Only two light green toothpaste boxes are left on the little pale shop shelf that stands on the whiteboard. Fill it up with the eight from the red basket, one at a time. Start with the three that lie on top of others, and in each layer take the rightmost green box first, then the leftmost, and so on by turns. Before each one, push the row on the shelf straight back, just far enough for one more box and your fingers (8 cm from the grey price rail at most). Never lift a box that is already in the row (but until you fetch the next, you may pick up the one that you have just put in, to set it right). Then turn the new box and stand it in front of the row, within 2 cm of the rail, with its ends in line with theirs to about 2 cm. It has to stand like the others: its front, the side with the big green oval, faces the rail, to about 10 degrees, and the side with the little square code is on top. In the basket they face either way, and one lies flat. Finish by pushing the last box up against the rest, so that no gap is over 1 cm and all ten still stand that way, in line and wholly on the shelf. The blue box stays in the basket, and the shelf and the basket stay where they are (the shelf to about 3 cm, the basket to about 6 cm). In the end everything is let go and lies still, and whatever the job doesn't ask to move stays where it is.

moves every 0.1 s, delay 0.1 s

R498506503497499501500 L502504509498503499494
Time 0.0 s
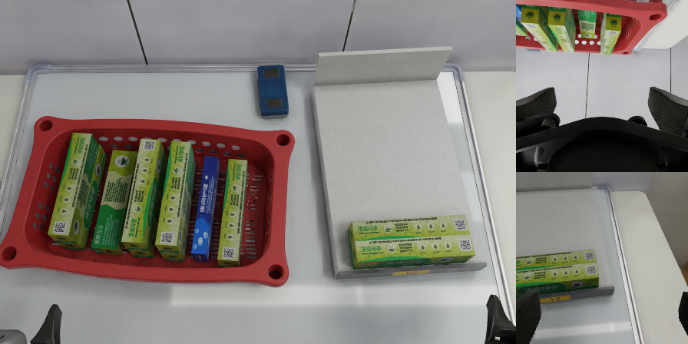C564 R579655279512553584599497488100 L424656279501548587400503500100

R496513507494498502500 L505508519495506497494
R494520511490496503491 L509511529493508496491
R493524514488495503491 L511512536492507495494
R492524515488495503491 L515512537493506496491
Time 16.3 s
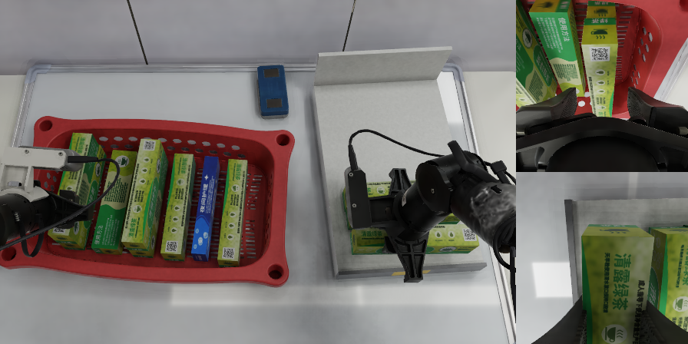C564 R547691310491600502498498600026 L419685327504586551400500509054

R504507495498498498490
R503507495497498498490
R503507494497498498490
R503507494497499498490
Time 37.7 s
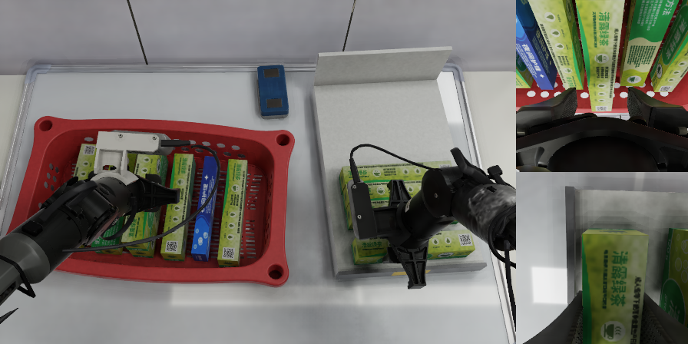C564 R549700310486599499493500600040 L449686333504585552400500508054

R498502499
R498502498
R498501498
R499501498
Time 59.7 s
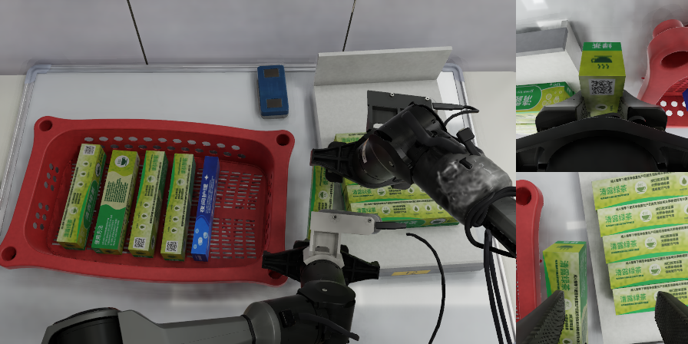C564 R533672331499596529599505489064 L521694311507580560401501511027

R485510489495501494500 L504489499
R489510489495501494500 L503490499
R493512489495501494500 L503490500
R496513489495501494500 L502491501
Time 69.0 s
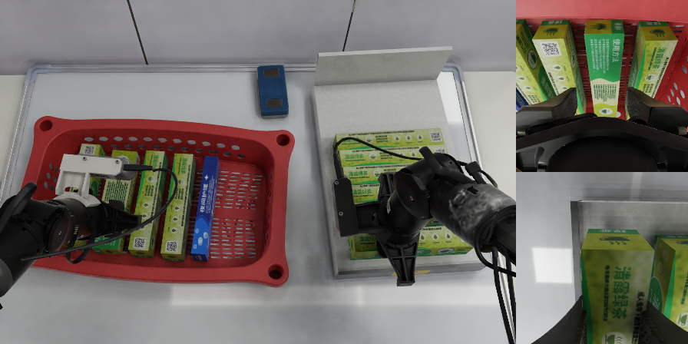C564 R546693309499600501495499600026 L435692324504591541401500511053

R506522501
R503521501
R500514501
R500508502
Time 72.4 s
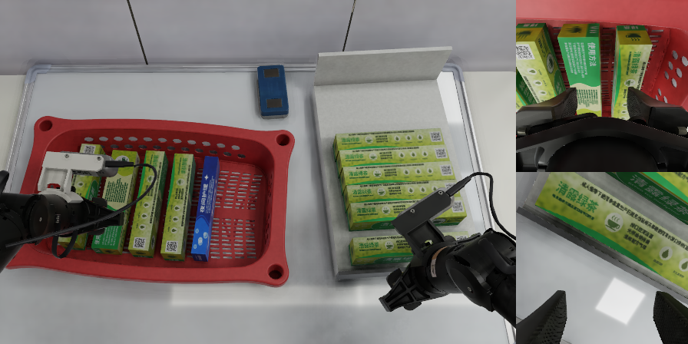C564 R555690297498597523587490549062 L427695325504592538400500510053

R504510503506523506500 L483501510
R503511505506521506500 L485500509
R502511507506518506500 L488500508
R502510507505515505500 L490500507
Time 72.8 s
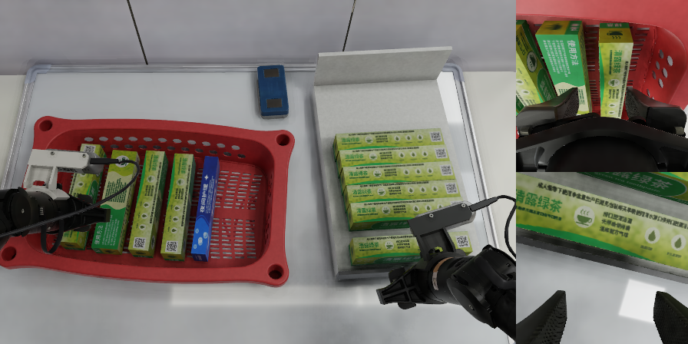C564 R557694297500596528596493526062 L422696327505592538400501510050

R501508506504510504500 L493499506
R501507505503508503500 L495500505
R501507505502507503500 L496501505
R502508505502508503500 L495501505
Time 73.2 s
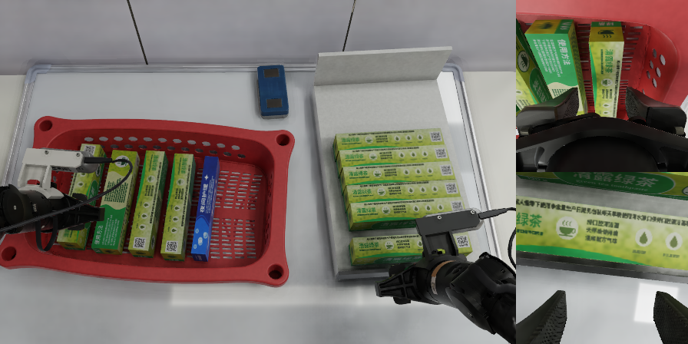C564 R557696298499595531599496514062 L420696327505592539401501510050

R502508505502508503500 L495502505
R501507505502507503500 L496501505
R501504504502505502500 L497501504
R500502502501502501500 L498500504
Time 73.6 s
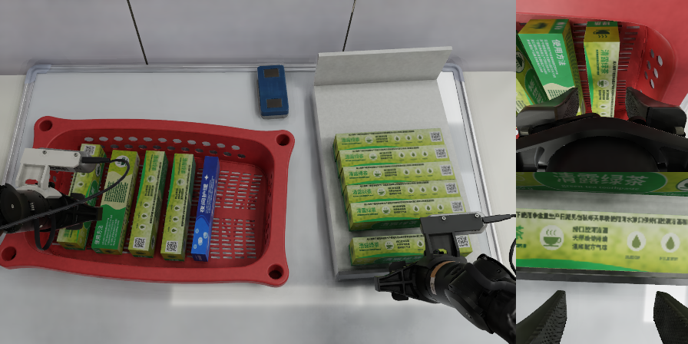C564 R558699300499595533600499507062 L419697328506592539401502510050

L499499503
L499499503
L499499503
L499499502
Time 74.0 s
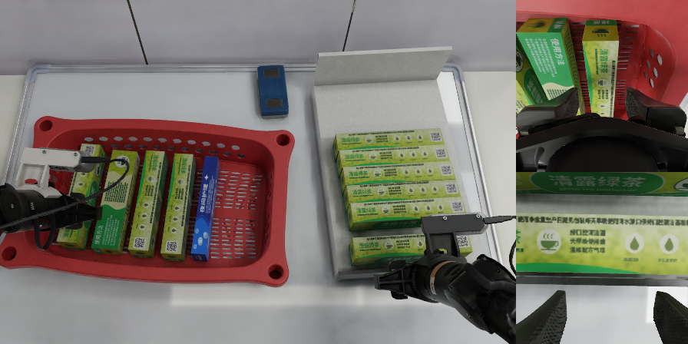C564 R558699300499594533600499505062 L419697328505592539401501510050

hold
hold
hold
hold
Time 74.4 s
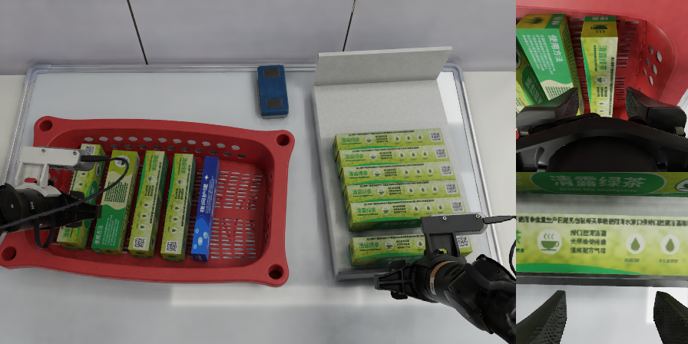C564 R558699300499594533600499506062 L419697329505591541401501510050

R501501509 L500510499500499500500
R501503518 L500519499500499501500
R499501529 L500529499
R496498535 L500533498
R495496538 L501529498
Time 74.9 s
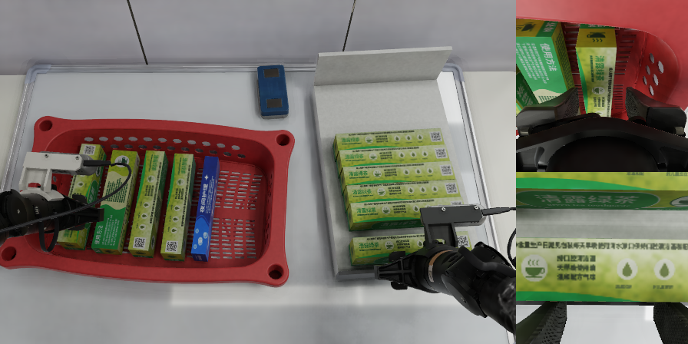C564 R559701305500595532600498505062 L418702329504591541400500508050

R495495538503500501500 L502523498
R495495535503500501500 L501515499
R495494533503500502500 L502510499
R495492527504499502500 L502506498499501500460
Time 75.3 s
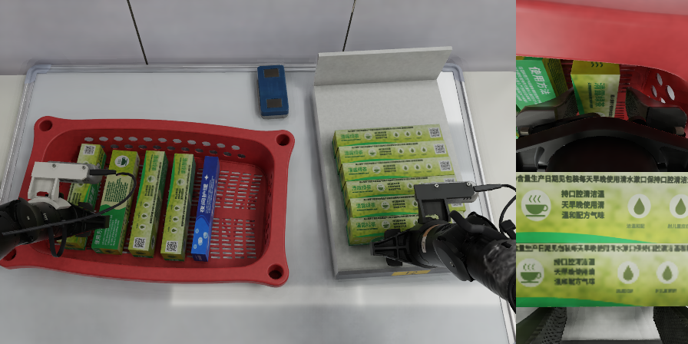C564 R558702313501595530600497504062 L418709329504591541400500508050

R495491520505499502500 L502504497499500500460
R495491515505500502500 L502503497499501500475
R495491513505500502500 L502503497499501500484
R495491513505500502500 L501503497498501500485
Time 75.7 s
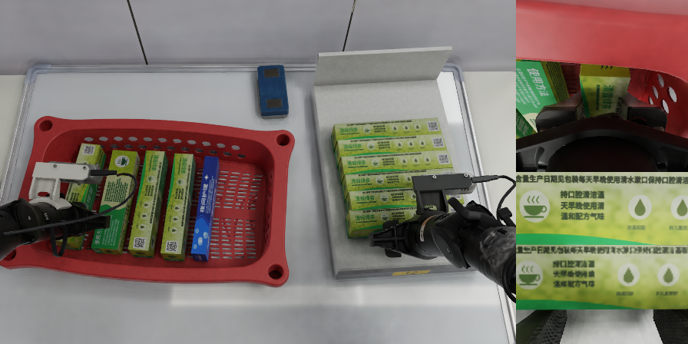C564 R558702316501596529600497505062 L418709330504591542400500508026

R495491513505499502500 L501503497498501500485
R495492512505499502500 L502493497
R496493510504500502500 L502483497
R499492498503501502500 L502470497
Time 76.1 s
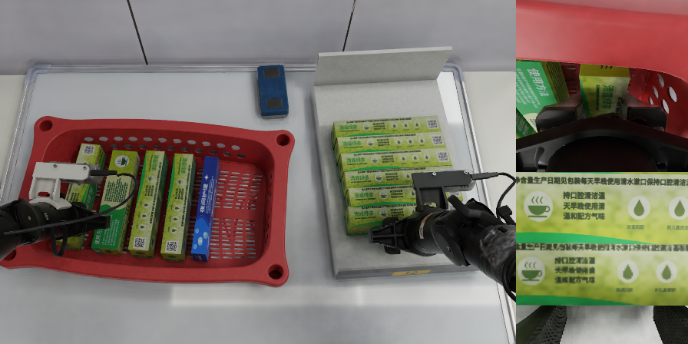C564 R558701317501595531600498505062 L418709329504591541400500508026

R503490486502502501500 L502457500
R514491477502506502500 L508451504503503501490
R524496469501510501500 L514449505504506502490
R533503463499513500500 L524455503503510502490
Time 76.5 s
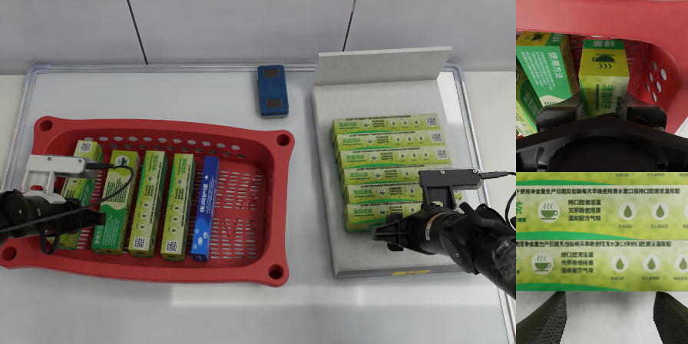C564 R559696317499592538600501502062 L420700327505592538401501510026

R536508459498515500500 L531460501502513502490
R537508458498514499500 L537466499502516502490
R537508458498514499500 L540470499502517502490
R536508458498514498500 L541473498502517501490
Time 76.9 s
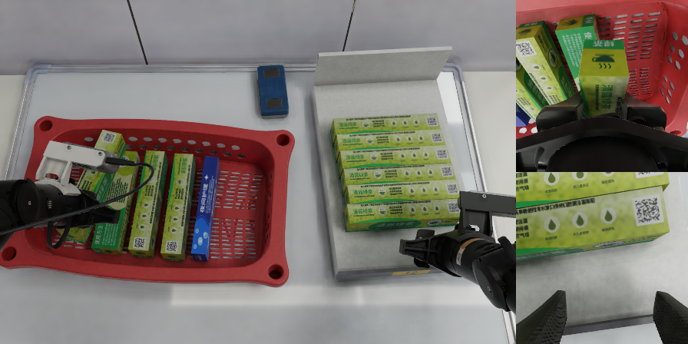C564 R569695309503590543599503486062 L430691327509593536403500525026

R534509457498515498500 L542475498503517501490
R532511456497515498500 L542477498503518500490
R532512455497516498500 L543478497503518500490
R529513456496515497500 L543479497503518500490
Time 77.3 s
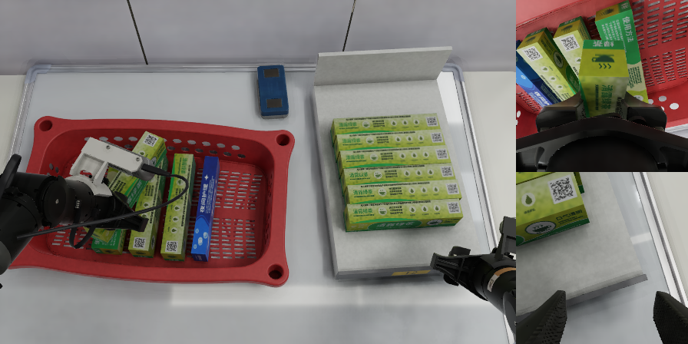C564 R581694302512587547595503470062 L443687325515593533410499543026

R525513457496514498500 L545481496502517499490
R514514466494509499500 L546483495501516498490
R504514474493504500500 L547485495500515498490
R497514480492501502500 L547486494499514497490
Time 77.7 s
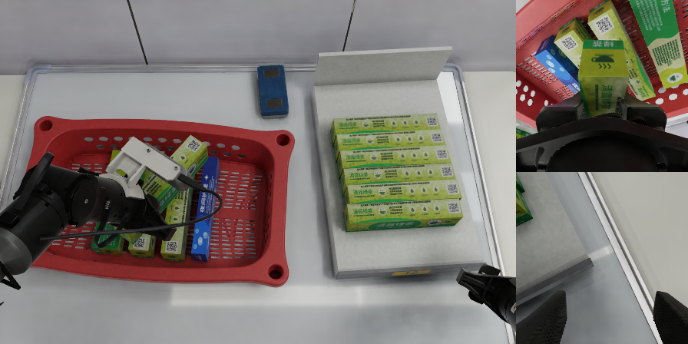C564 R589693295522585548590501457062 L457683323521593530419499559026

R497514482492501502500 L547486494499514497490
R496514482492501502500 L547487494499513497490
R496514483493501502500 L547488494499513497490
R497512486494501502500 L547488494499513497490
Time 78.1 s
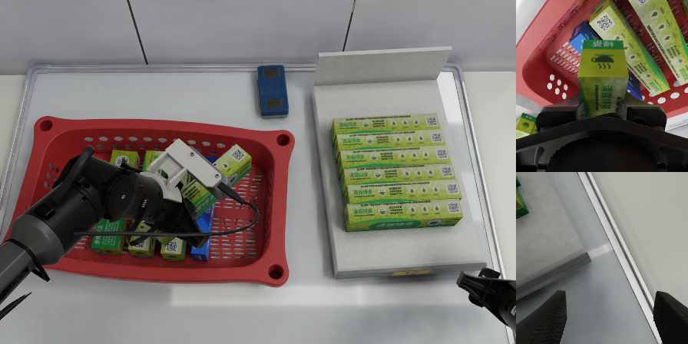C564 R589694293522586546590500457062 L472682320527593524429503570026

R498507491496500501500 L547489493499513497490
R499503496 L547489491499513497490
R499501498 L546489489499513497490
L546489487500514497490
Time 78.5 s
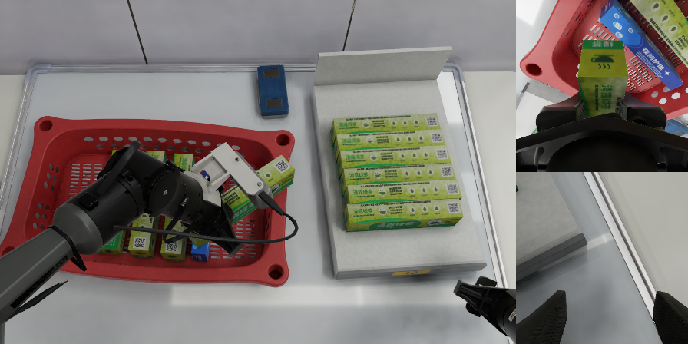C564 R588697290521588542590500456062 L486681318531594517439506579026

L546489486500515497490
L546490486500515497490
L545490485500515497490
L545490485501514497490
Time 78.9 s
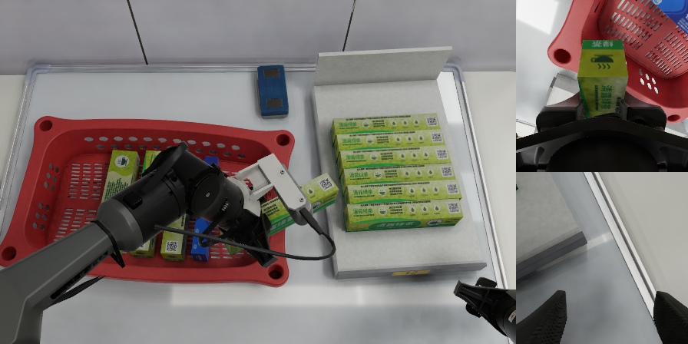C564 R588697290521588542590500456062 L500681313534593510453508588026

L545489485501515497490
L546489486501514497490
L546489486501514497490
L546489488502514497490
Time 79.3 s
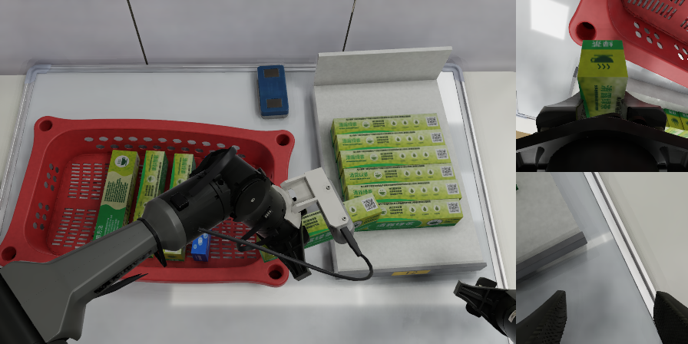C564 R588697290521588542590500456062 L514682309536593504467509594026

L547489490503514497490
L547490494503513497490
L546491497503512497490
L545494500504510497490
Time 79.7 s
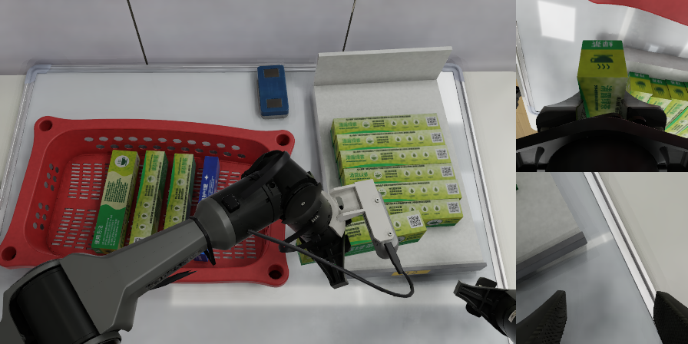C564 R588697290521588542590500456062 L529683307538593501480507598026

L542496502505509497490
L529494502504507497490
L523497504504506498490
L520498506504505498490
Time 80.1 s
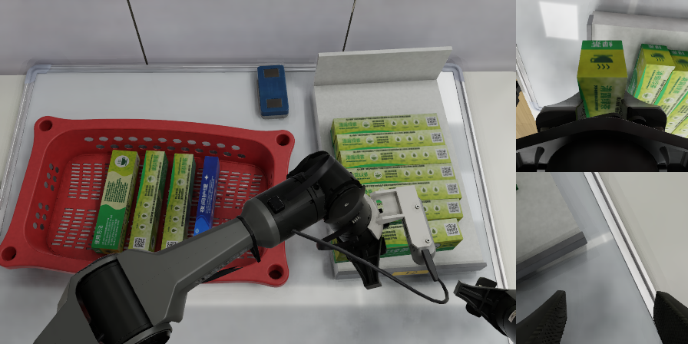C564 R588697290521588542590500456062 L541686308539592499489506599026

L520498506505504498490
L516497504504503498490
L512496503504503498490
L509495502503502498490
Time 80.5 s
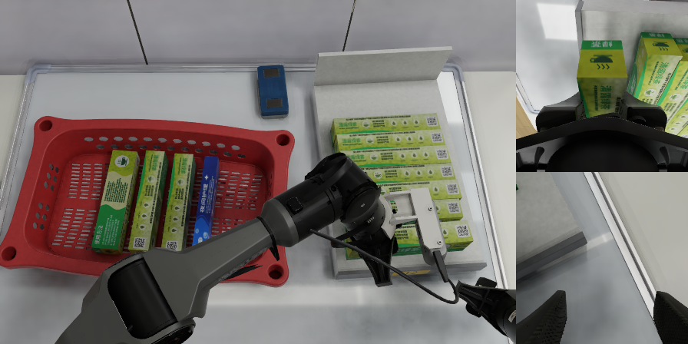C564 R588697290521588542590500456062 L546690309539592500492504600026

L507494502503502498490
L507494503503502498490
L507493503504502497490
L507493503504502497490
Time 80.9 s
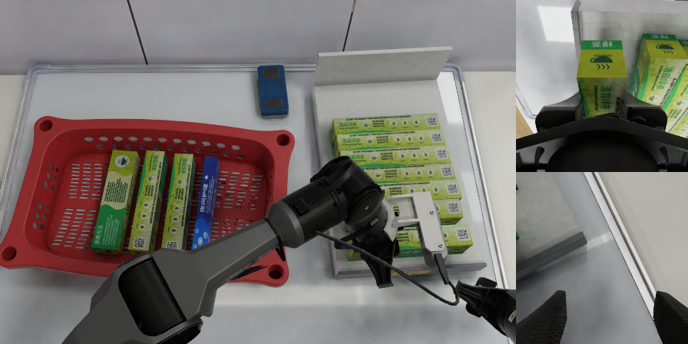C564 R588697290521588542590500456062 L547693310538593499493504600027

L508492503504501496490
L507491502503501497490
L505490502503501497490
L504489502503501497490
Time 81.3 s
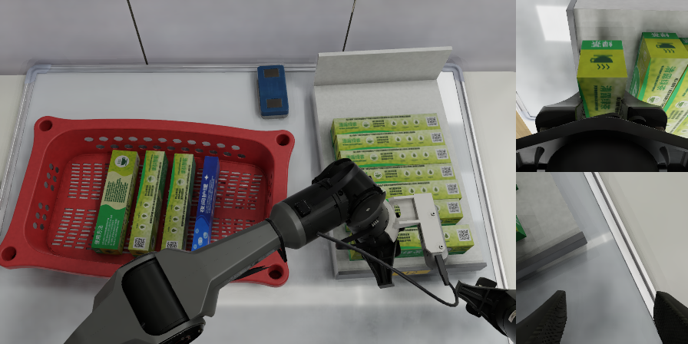C564 R588697290521588542590500456062 L548695310538592500494503600027

L505487502503501497490
L504487502503501497490
L504486502503501497490
L504487501502501497490
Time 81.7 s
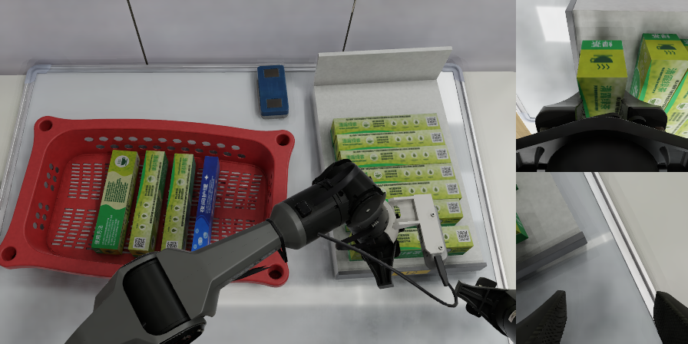C564 R588697290521588542590500456062 L548695310538592500494503600027

L504488501502500497490
L503489501
L502491501
L501495501
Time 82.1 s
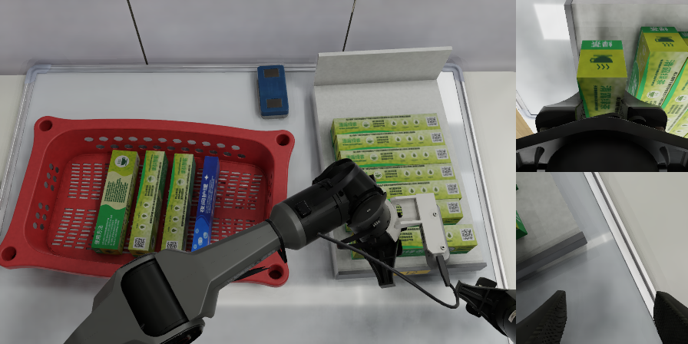C564 R588697290521588542590500456062 L549693310540592501495501600027

hold
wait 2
L501508499
R500500500 L502516497500500499490
R500500500 L502522497
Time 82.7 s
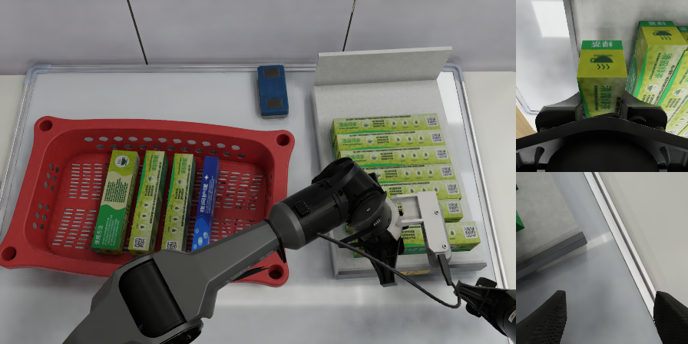C564 R588697290521588542590500456062 L549692310542591502494500600027

L501528496499500499490
R501500501 L500524496
R501500500 L501519497
R500500501 L500514497
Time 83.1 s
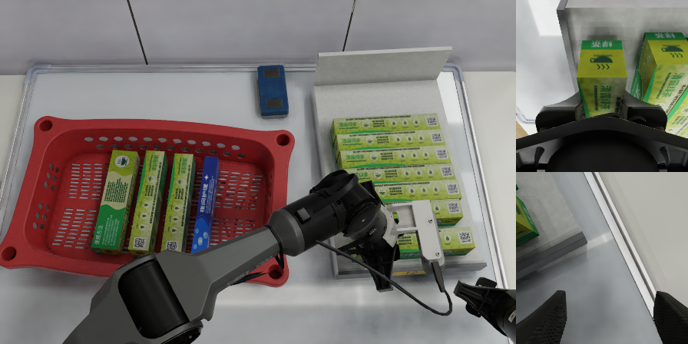C564 R588697290521588542590500456062 L550698310543590503495499600027

L500512497
L499511497498500501524
L499510496498500501524
L498509496497500501517
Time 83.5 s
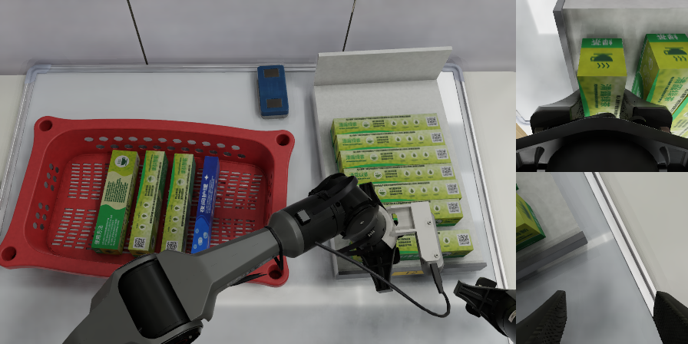C564 R588697290521588542590500456062 L550699310544590504495498600040

L498510496497500502500
L497510495497500502500
L497510496497500502500
L497510496497500502500
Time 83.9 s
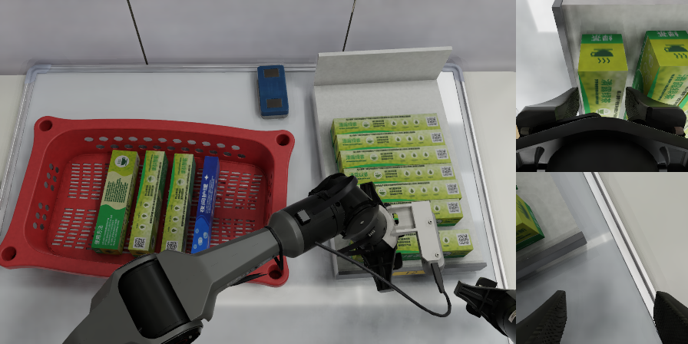C564 R588697290521588542590500456062 L551699310545589504494499600050

L496499497498500502500
L496488498
L493476500499499503500
L492465503500497502500
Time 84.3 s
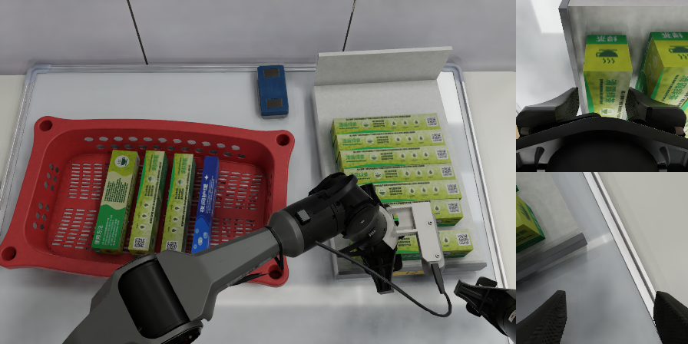C564 R588696290521588543590500456062 L550698309544590502495501600050

L480470507500489502500
L469477511501481502500
L460486513501477502500
L458493514502475501500
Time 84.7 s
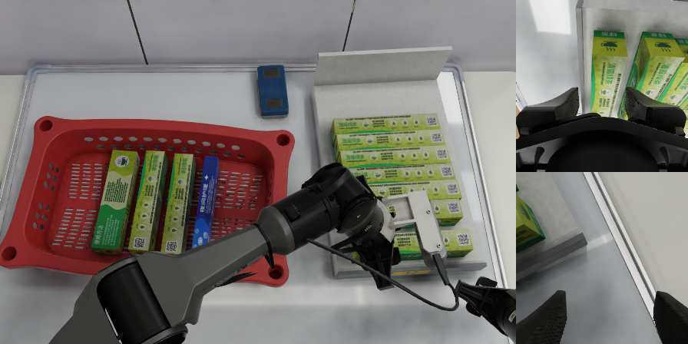C564 R588696290521588543590500456062 L545690309541591505484501599050

L457497515502476500500
L457497514503477499500
L457497514503478498500
L457497513502479498500
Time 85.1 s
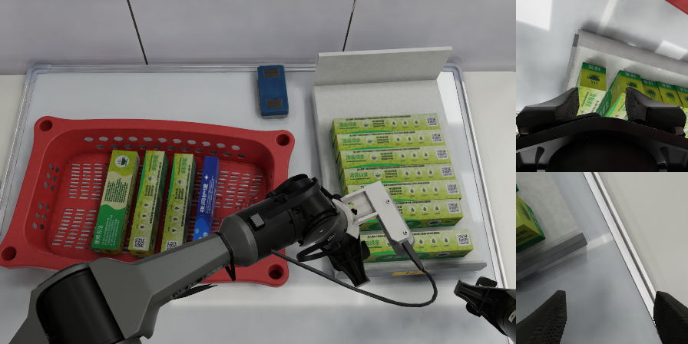C564 R588696290521588543590500456062 L531689312537592516460500592050

L458498514502480498500
L458499514502480498500
L458501514503480498500
L457502514503480498500
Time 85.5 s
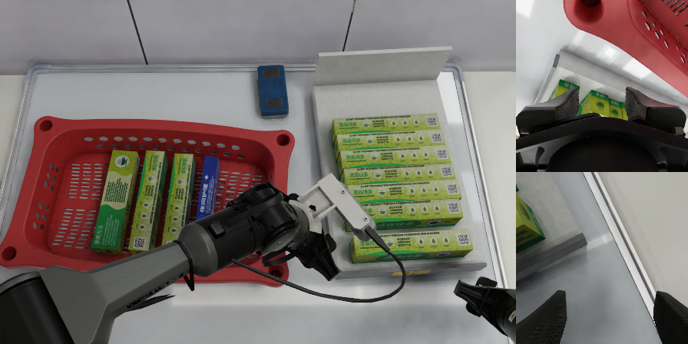C564 R588696290521588543590500456062 L517689314533591525441499581050

L457502513503481498500
L457502513504481498500
R490501504499495501500 L457502512504481497500
R480502507497490502500 L458503511505482497500
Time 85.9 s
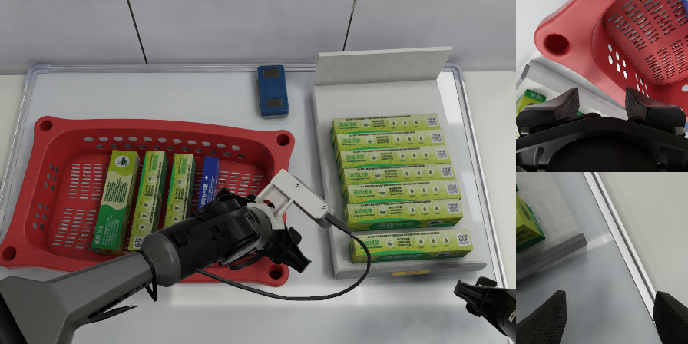C564 R588696290521588543590500457062 L503691317528590533426498567050

R473502510496486502500 L458503511505482497495
R471503511494485502500 L458503510504482497495
R470504510493486501500 L457503510504481497500
R470504509493486501500 L457503509503481497500
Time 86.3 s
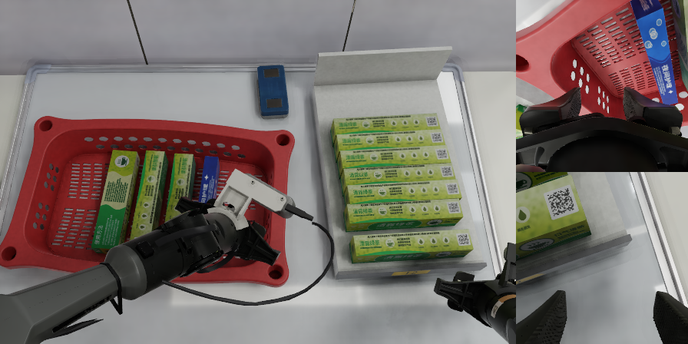C564 R579697294511589544596501472062 L489693319522588541414498550045

R470504508494487501500 L457503509503480497500
R471504507494487500500 L459502509503481497500
R480504504495491499500 L471501507503486498500
R483503504496493499500 L475501507502488498500
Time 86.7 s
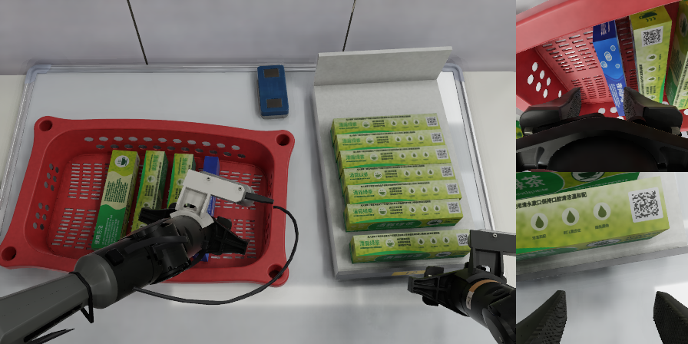C564 R569697297503591540599501488062 L476694321514587547405499531045

R485503504496494499500 L477501506502489498500
R485503504496494499500 L477501506502489499500
R488502503497495499500 L479501505502490499500
R489502503497495499500 L483501504502492500500
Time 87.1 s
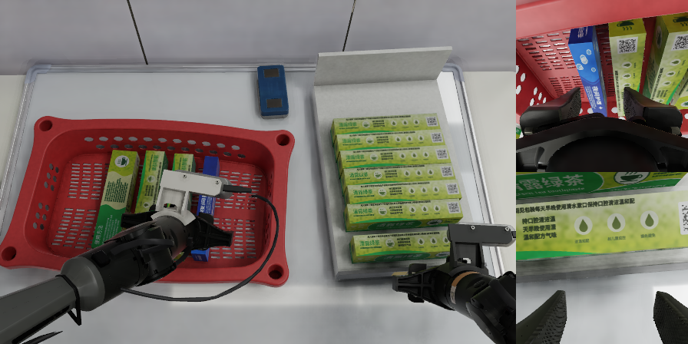C564 R564698298501593538600501496062 L469695322510586550402500519045

R490503502497496499500 L485502503502494500500
R491502503497496499500 L487503503502495500500
R492502502498497499500 L487503503501495500500
R492502502498497499500 L489502504501495500500
